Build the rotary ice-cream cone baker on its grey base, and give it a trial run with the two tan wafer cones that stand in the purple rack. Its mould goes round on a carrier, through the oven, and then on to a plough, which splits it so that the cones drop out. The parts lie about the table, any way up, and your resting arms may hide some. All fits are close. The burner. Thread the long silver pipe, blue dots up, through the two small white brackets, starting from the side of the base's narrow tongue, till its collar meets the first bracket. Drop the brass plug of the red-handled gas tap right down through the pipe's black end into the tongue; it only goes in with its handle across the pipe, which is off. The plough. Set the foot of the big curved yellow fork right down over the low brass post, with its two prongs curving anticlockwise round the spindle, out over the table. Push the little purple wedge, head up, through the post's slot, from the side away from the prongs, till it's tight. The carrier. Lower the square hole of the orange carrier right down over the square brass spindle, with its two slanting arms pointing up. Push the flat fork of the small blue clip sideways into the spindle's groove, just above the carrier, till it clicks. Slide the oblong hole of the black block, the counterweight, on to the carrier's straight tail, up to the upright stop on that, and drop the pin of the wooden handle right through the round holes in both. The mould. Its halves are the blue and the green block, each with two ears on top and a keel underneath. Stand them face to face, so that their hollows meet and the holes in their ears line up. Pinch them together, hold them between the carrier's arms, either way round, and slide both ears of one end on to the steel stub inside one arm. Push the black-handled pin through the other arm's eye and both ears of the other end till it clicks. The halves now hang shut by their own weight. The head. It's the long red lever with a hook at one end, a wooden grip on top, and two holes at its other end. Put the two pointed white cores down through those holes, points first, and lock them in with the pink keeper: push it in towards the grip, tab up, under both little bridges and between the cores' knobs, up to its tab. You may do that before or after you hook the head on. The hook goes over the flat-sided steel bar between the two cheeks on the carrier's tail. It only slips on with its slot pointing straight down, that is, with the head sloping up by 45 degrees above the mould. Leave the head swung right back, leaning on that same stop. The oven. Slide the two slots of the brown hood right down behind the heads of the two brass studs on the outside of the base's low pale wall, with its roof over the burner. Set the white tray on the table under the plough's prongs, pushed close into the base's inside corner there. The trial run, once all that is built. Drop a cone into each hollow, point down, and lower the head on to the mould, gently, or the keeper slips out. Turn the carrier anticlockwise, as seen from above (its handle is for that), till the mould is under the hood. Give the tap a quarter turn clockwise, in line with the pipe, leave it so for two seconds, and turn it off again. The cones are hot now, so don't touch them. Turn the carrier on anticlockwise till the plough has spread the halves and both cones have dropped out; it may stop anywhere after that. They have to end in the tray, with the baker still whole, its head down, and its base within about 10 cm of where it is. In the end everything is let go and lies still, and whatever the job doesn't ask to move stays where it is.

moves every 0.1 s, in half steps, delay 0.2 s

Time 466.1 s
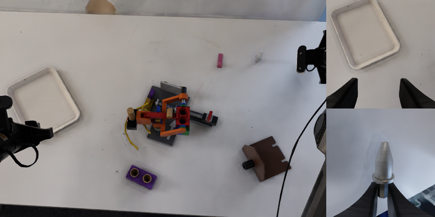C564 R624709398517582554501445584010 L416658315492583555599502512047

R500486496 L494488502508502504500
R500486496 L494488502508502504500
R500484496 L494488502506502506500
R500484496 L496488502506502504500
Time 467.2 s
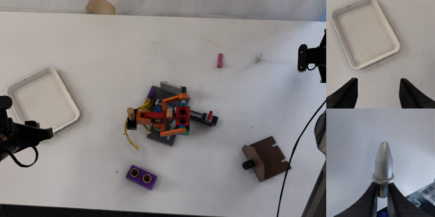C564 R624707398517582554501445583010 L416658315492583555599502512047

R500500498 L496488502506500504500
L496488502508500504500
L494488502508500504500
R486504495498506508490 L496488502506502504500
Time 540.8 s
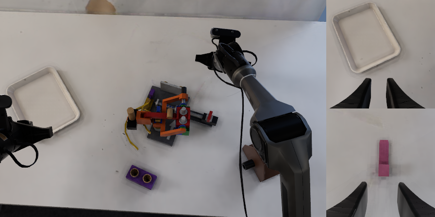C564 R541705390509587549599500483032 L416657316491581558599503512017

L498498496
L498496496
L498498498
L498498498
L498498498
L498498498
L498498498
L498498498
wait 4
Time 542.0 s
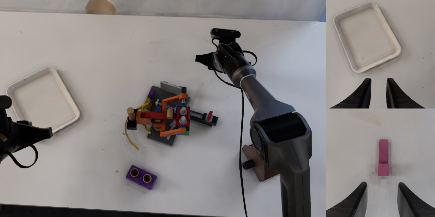C564 R541705390509587548599500483032 L416657316490581558599504512017

hold
R503516510
R505528518
R505528518
R503532518
R501530516
R501528516
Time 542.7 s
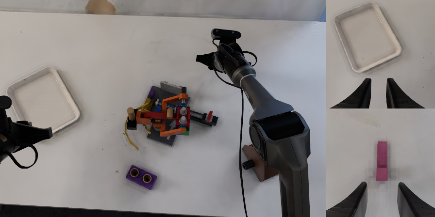C564 R542708392509587549598500482032 L416657316490581558599504512017

R501526514
R501522514
R499520514
R499520512
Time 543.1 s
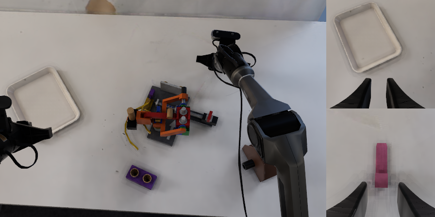C564 R543711394509587549598500482032 L416657316490581558599504512017

R499518510
R498518508
R498514506
R498510506
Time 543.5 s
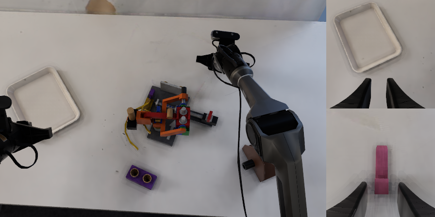C564 R543713395509587549598500482032 L416657316490581558599504512017

R498508504
R498506504
R498506504
R498506502
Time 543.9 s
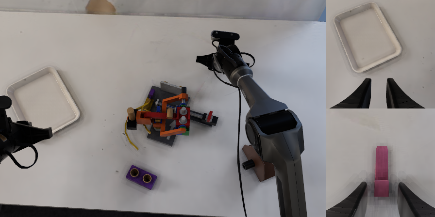C564 R543714395509587549598500482032 L416657316490581558599504512017

R498508502
R498508502
R498508502
R498508502
R498508502
R498508502
R498508500
R498506498
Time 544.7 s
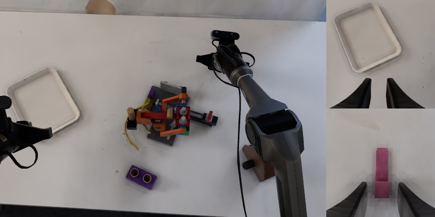C564 R543714396509587549598500482032 L416657316490581558599504512017

hold
hold
hold
R498502500500502500468
R498502500500502500468
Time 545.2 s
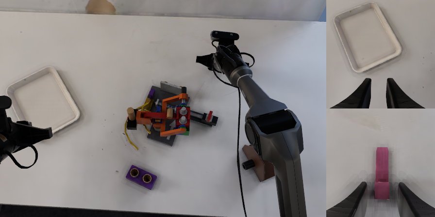C564 R543715396509587549598500483032 L416657316490581558599504512017

R498502500500500500483
R498502498500500500487
R498502498500500500487
R498502498500500500487
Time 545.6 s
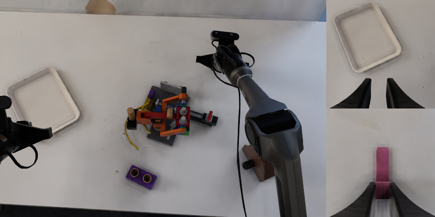C564 R543715396509587549598500483014 L416657316490581558599504512017

R498478498
R498454498
R500446498
R500440498
R500454498
R500470498
R500482498
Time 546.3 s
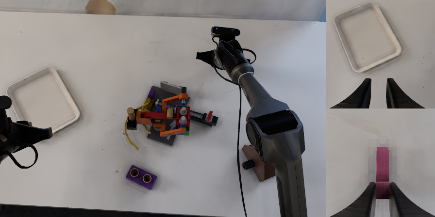C564 R542708396509587549599500483014 L416657316490581558599504512017

R500486498
R500486498
R500486498
R500486500
R500488500
R500488498
R500488498
R500488500
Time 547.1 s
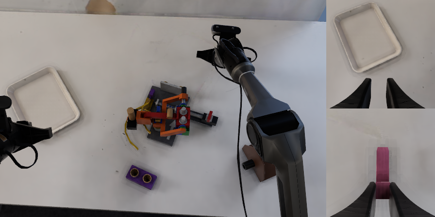C564 R542707396509587549598500483014 L416657316490581558599504512017

R500490498
R500490498
R500490498
R500490498
R500490498
R500490498
R500490498
R500490498
R500492498
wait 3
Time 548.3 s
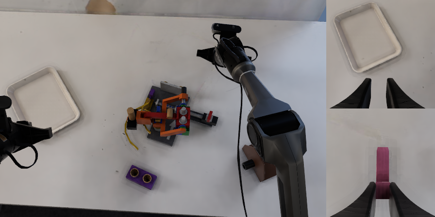C564 R542706396509587549598500483014 L416657316490581558599504512017

R501500490496494496490
R503500482492488494490
R506498468486478493490
R508498458481470491490
R509498451481464491490
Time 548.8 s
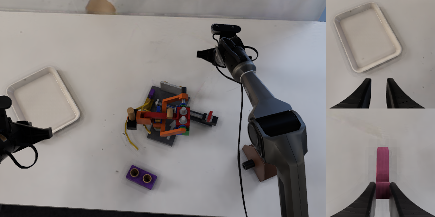C564 R542705394508588547599497489014 L416657316490581558599504512017

R507498448482462493490
R505498446482460493490
R503496444482458495490
R501494444482456497490
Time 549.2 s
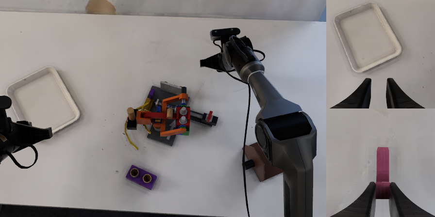C564 R544704385502592539599493510014 L416657316490581558599504512017

R501494442484456497490
R499494442484456499490
R497494442486456501490
R495492442488456503490
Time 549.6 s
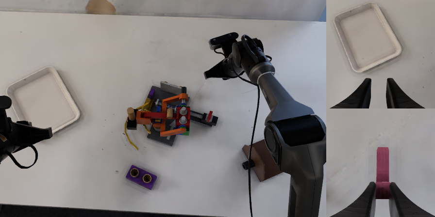C564 R544702376495595530593494535014 L416657316490581558599504512017

R493492442488456505490
R491490440490456505490
R491490440492456506490
R489488441494456508490
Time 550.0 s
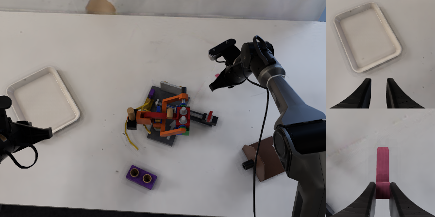C564 R543699367486597522582499557014 L416657316490581558599504512017

R487488443495454510490
R485486443497454510490
R485486443499456512490
R485486441501456512490
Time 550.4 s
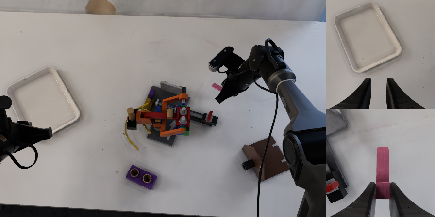C564 R541696358476596515565504576014 L416657316490581558599504512017

R485484443501456514490
R483482443503456514490
R481482443503458516490
R479482443505458518490
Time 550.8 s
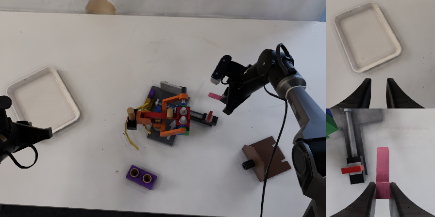C564 R539692350466594510543506590014 L416657316490581558599504512017

R479482445507458518490
R479482447509460518490
R481482453509464518490
R484488463507474514490
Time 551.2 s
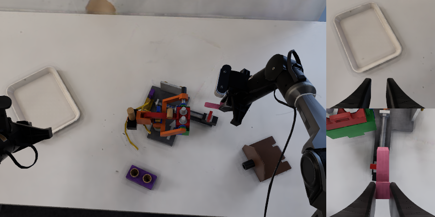C564 R536688341456590506521504598014 L416657316490581558599504512017

R483500473505482510490
R479510479502488508490
R481512485500490506490
R480512493500494504490
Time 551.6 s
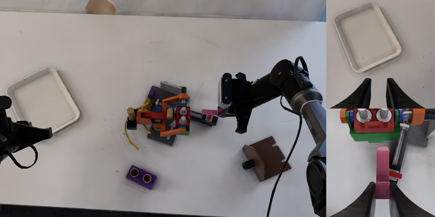C564 R534687337450586504508500600014 L416657316490581558599504512017

R480512497
R478514497
R482514497
R484512499
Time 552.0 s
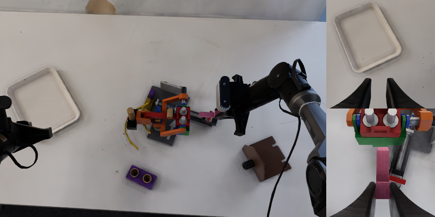C564 R532687336449586504506499600014 L416657316490581558599504512017

R482512499
R486512499
R488512499
R492512500
